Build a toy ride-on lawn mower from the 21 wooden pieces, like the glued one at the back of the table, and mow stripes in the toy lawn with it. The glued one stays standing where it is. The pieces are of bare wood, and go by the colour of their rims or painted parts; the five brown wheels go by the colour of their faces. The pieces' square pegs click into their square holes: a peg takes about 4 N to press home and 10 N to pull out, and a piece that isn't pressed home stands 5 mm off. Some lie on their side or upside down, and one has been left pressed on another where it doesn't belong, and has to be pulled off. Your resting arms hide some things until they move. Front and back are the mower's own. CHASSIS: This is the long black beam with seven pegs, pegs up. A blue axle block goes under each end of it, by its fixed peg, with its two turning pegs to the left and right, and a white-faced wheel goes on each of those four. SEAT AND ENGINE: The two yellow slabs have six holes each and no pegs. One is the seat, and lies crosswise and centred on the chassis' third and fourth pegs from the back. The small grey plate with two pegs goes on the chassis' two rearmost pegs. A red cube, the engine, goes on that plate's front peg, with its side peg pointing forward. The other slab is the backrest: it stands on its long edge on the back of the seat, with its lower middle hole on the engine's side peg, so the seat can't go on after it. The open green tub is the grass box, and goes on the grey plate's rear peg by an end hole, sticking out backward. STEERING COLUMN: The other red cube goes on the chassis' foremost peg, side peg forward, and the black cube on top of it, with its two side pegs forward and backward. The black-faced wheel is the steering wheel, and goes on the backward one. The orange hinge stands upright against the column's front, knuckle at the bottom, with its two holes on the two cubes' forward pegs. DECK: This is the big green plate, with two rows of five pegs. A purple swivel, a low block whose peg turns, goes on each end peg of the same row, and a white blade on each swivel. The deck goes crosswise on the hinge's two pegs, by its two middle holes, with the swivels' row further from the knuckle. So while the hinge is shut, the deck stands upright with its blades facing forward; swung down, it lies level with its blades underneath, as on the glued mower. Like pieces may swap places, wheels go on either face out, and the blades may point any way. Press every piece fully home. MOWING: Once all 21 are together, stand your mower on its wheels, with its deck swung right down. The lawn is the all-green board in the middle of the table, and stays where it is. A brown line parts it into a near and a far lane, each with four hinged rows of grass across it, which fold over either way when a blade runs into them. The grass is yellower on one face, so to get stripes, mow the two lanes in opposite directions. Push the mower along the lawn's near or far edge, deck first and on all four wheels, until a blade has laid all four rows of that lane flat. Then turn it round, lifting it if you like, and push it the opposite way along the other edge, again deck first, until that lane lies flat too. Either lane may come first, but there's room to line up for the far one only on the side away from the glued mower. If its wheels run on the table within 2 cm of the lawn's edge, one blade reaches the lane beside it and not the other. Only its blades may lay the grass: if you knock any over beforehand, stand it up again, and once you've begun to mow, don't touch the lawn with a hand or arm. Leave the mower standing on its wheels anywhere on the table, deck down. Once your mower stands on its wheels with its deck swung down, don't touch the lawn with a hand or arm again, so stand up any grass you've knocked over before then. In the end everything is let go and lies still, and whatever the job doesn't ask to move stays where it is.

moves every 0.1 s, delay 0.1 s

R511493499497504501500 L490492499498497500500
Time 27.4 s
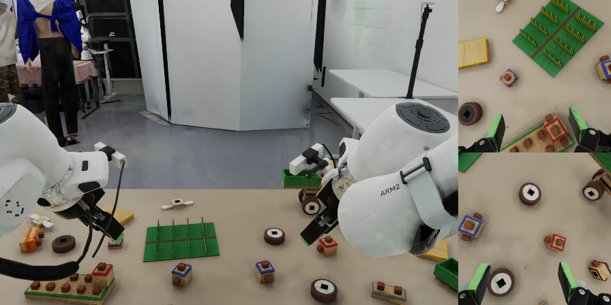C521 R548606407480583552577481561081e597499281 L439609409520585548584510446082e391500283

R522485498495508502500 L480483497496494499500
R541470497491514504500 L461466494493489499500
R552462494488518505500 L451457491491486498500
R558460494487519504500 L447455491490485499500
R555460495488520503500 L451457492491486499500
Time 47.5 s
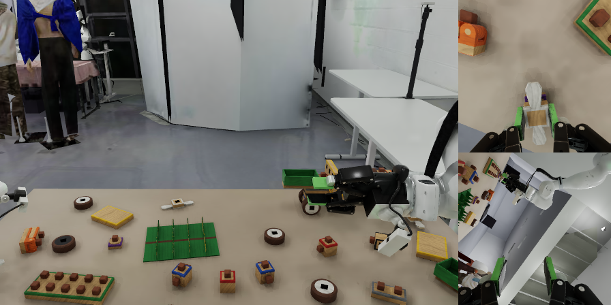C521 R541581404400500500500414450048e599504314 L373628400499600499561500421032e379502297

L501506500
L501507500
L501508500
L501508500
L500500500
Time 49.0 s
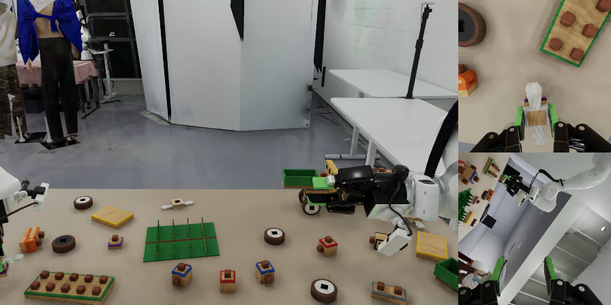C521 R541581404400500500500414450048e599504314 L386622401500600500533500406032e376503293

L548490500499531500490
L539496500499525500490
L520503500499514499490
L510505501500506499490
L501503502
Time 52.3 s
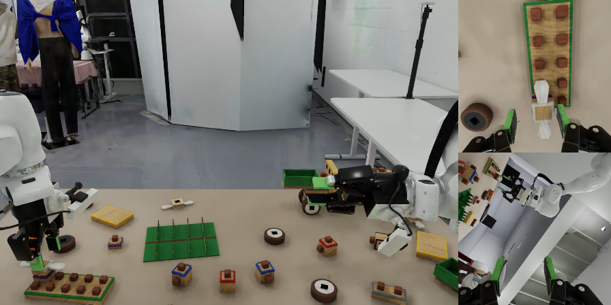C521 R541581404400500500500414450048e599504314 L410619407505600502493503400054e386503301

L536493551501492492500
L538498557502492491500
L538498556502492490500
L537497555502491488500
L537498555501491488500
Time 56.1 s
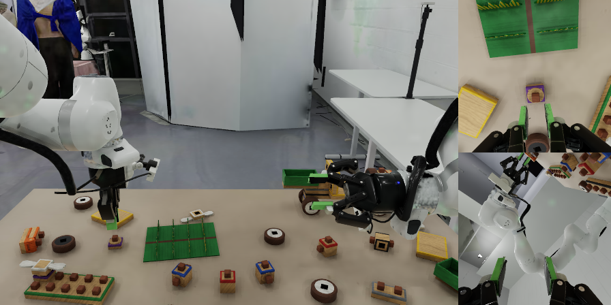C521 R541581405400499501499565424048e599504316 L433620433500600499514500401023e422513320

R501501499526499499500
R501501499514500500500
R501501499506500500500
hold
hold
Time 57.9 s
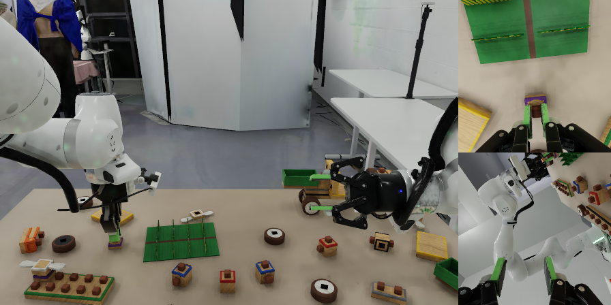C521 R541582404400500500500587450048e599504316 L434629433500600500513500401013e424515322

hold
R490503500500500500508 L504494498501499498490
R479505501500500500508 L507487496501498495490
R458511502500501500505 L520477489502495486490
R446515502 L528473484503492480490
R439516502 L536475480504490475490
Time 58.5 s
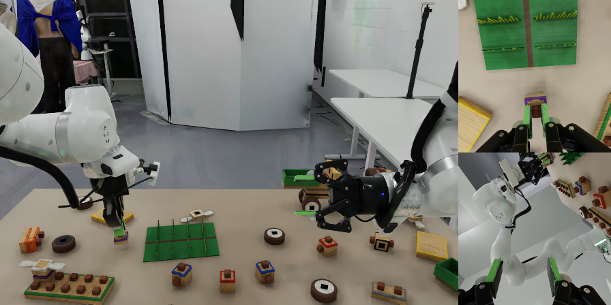C521 R526585404400500499500587450056e596505317 L441621430518598503521500402013e417511317

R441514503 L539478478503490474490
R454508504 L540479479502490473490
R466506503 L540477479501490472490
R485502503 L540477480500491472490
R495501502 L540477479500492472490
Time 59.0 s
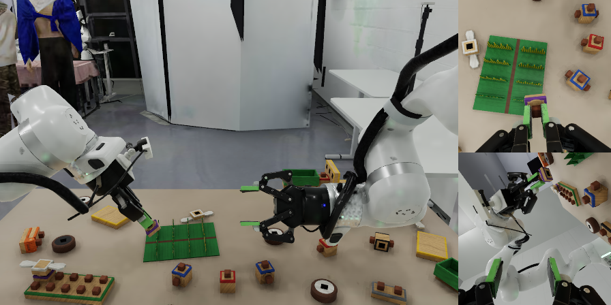C521 R505589404400500500500587450056e590506320 L462608419561578513537487408013e402504307

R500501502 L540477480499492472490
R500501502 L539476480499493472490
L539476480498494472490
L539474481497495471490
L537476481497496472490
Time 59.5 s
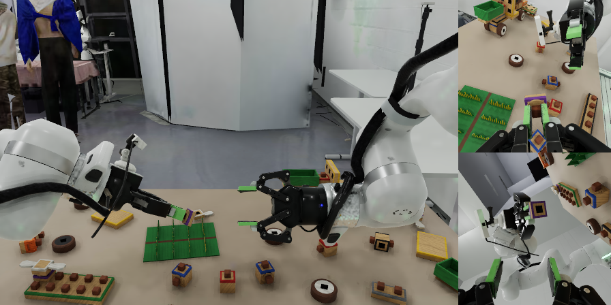C521 R505589404400500500500587450056e589507321 L481597410588544519536466413013e396502303

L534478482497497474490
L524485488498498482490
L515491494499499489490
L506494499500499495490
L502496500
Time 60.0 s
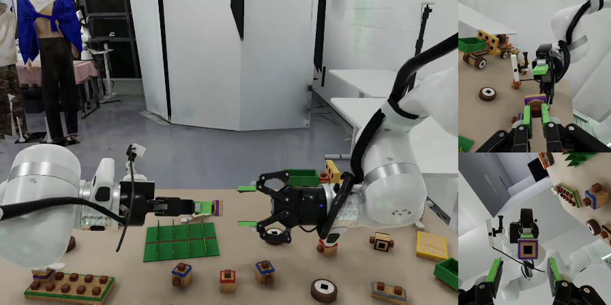C521 R505589404400500500500587450056e589507321 L493589403596514522526452417013e397502303

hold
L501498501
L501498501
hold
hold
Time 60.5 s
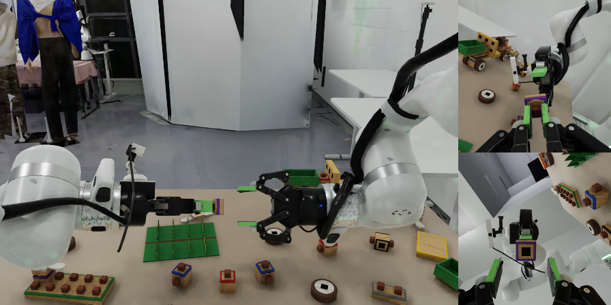C521 R505589404400500500500587450056e589507321 L494589403597513522526452416013e398502303

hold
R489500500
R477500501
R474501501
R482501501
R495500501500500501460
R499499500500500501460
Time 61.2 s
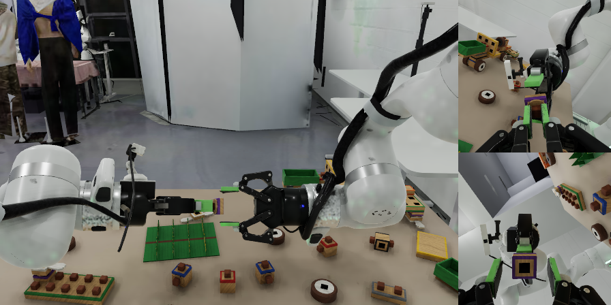C521 R496589404400500500500587450054e587508322 L494589403597513523526452416013e398502303

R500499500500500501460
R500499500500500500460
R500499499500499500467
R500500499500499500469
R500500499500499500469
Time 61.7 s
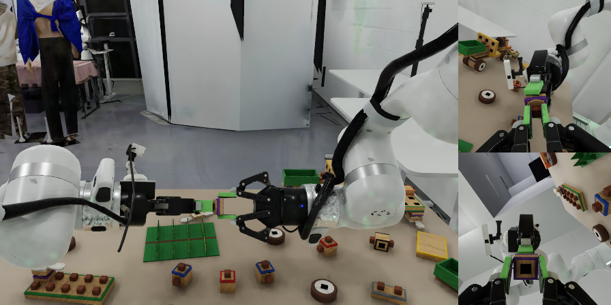C521 R496589405400499500499587450031e586508322 L494589403597513523526452416013e398502303

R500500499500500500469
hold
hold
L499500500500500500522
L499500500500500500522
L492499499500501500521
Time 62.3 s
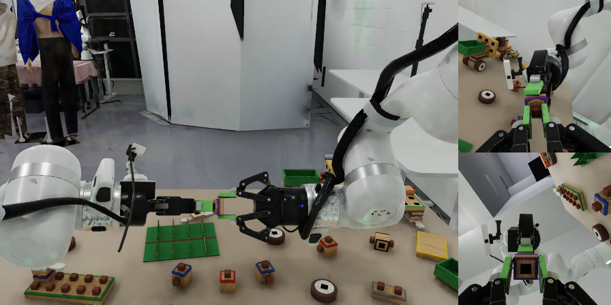C521 R496589404400499500499587450031e587508322 L494589403597513523526452416018e397502303

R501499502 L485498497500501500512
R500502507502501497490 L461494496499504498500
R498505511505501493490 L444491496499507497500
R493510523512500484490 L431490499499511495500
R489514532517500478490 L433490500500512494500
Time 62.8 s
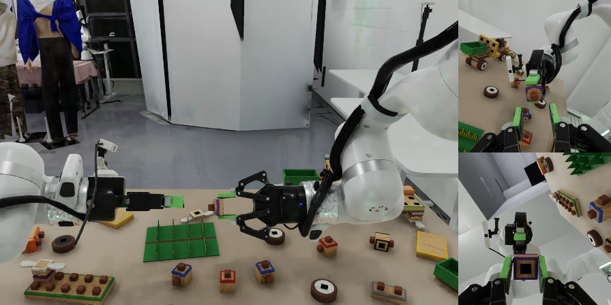C521 R496591408400507501506590456031e586508322 L476585403598510516519451415035e391502302

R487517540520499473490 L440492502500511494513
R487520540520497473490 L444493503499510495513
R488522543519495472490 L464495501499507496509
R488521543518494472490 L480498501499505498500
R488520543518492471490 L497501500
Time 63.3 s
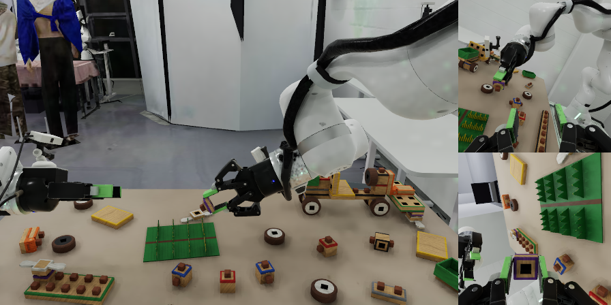C521 R489601430417555508555584496031e577512326 L449581403600500500500450414048e395504310

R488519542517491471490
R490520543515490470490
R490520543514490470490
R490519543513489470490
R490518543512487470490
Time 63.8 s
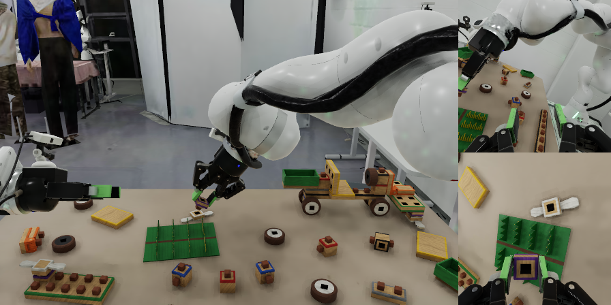C521 R484610448449584516584546527031e564525335 L449581403600500500500450414048e396505312

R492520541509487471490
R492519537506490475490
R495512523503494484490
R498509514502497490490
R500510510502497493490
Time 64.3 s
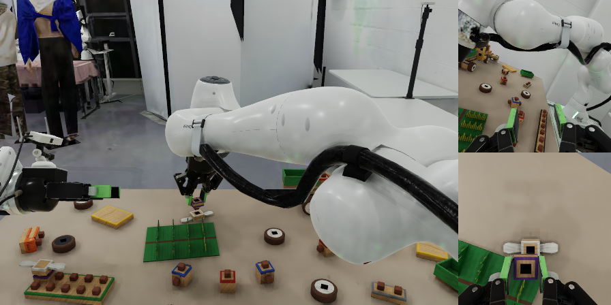C521 R480620464482596522588505547031e551551347 L449581403600500499499450414048e396505312

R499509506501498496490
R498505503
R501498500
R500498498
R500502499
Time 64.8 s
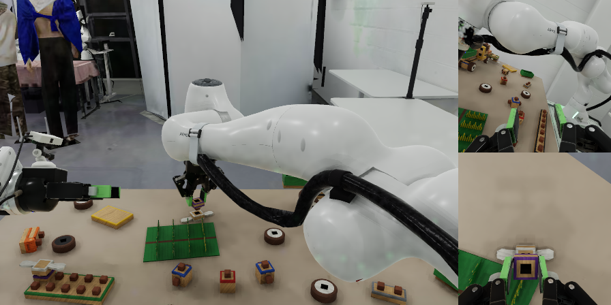C521 R480622466486596523587500549031e551558350 L449581403600500499499450414048e396505312

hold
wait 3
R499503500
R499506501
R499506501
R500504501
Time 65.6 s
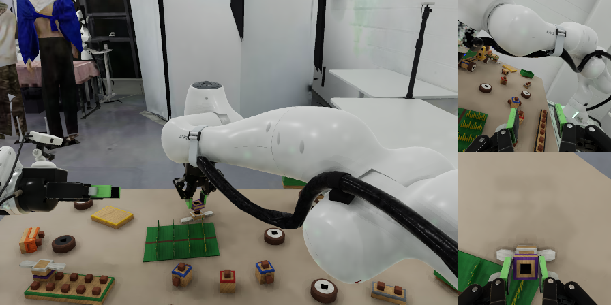C521 R480623466487596523587500549031e550559350 L449581403600500499499450414048e396505312

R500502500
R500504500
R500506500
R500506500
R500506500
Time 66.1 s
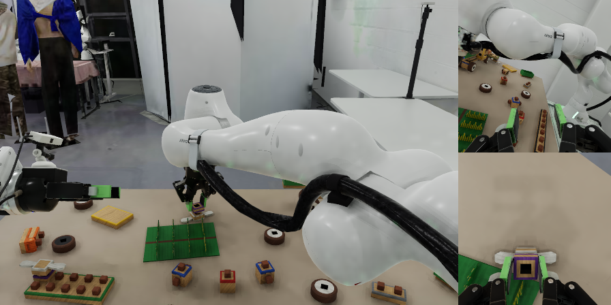C521 R480626466487596523587500549031e550560350 L449581403600500499499450414048e396505312

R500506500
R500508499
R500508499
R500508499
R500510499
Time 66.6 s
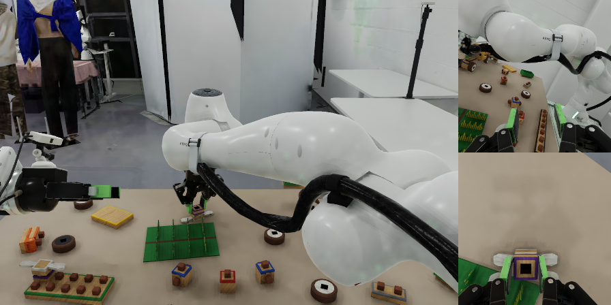C521 R480627467486596523587501549031e550560350 L449581403600500499499450414048e396505312

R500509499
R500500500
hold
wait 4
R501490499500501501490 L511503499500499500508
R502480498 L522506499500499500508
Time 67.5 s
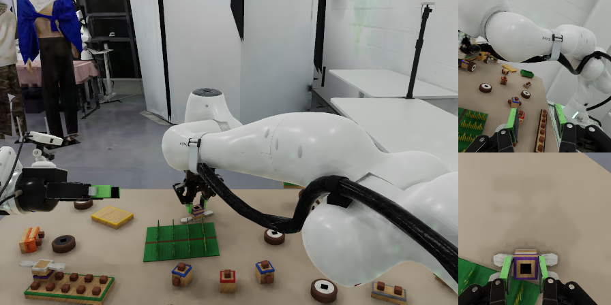C521 R480627467486596523587501549031e551559349 L449581403600500499500450414049e396505312

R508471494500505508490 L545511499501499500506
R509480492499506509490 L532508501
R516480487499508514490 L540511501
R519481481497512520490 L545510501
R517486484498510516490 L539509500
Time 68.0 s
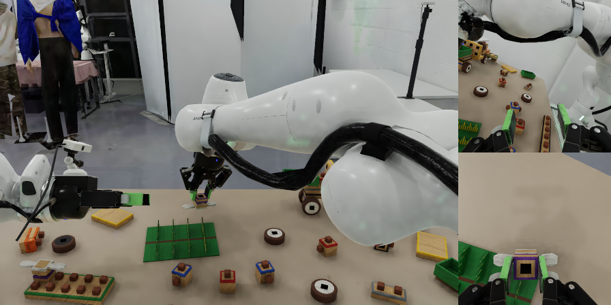C521 R484614463470592524591521535031e557539343 L470586402600500500500450413056e401505312

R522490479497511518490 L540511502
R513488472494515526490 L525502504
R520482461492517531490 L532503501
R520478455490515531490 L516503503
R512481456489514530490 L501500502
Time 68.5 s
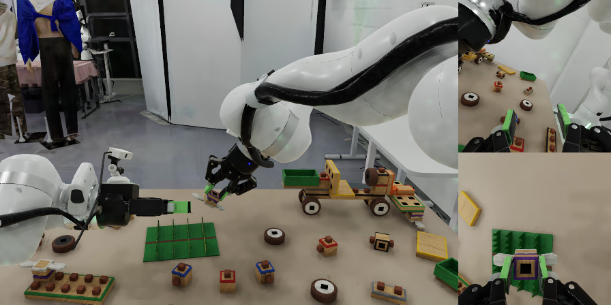C521 R493605447438574524578563506031e572517331 L486589403600500500500450413056e409506313

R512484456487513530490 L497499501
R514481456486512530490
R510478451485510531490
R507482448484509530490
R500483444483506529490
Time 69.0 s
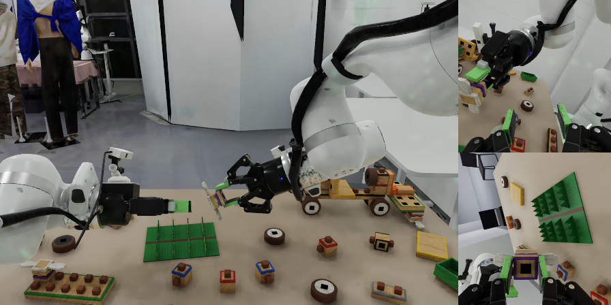C521 R498595424411539523531590470031e585506317 L485589403600500500500450413056e409507313

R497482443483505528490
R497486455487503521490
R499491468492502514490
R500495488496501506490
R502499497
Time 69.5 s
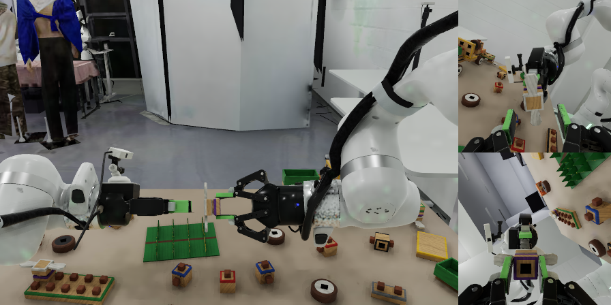C521 R496589404403513522501587451031e588502307 L485589403600500500500450413056e409507313

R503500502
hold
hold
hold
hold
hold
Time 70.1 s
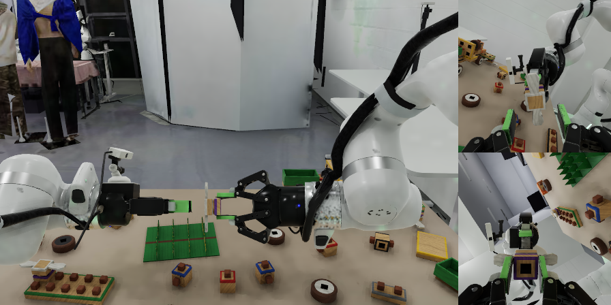C521 R496589404403513522500587450031e588502307 L485589403600500500500450413056e409507313

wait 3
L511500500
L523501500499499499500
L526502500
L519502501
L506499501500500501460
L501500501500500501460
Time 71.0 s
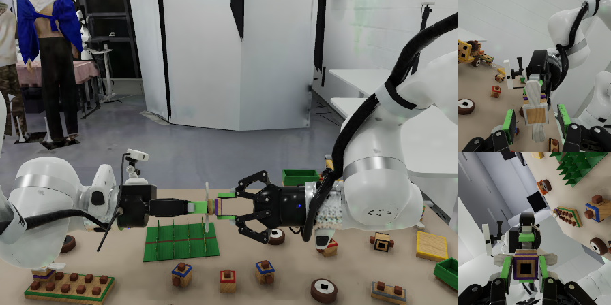C521 R497589404403513522500587450031e588502307 L494589403600499501500450414054e413508313

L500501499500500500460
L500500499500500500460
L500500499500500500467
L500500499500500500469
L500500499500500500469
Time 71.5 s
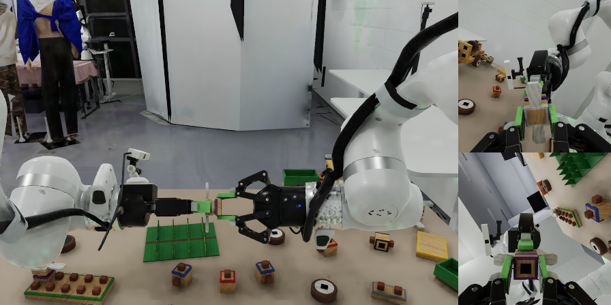C521 R497589404403513522500587450031e588502306 L494589403600499501501450414031e413508313

R499500500501500500522 L500500499500500500469
R500500500501500500522
R507499498501500499522
R514498497501500498514
R534497492506499490506 L495502501501500504490
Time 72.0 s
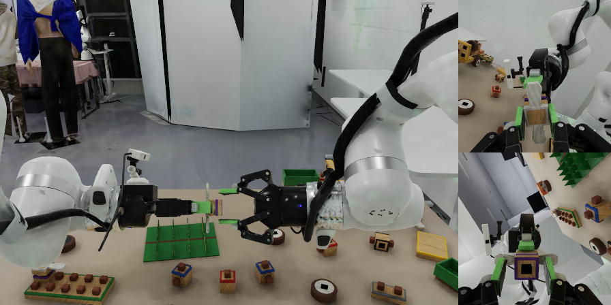C521 R498589404403513523501587451050e589501304 L494589403600499501501450414031e412507313

R548497488510499483500 L491504500503500507490
R557495486513497475500 L480508498507501516490
R555496484515494471500 L472514496510502524490
R554498487515492468500 L465515496511503528490
R556499487514491469500 L465515495510504528490
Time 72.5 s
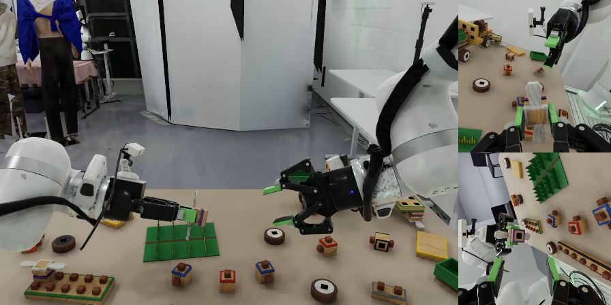C521 R523587399413544524538589474053e595499283 L484594402596527501511462408031e402504308

R557500486513489469500 L465519495510505529490
R557499487512488469500 L466518496510506530490
R557498487510486468500 L465517495509507530490
R557498486509485468500 L463518495507508530490
R557498487506484469500 L462518495506509529490
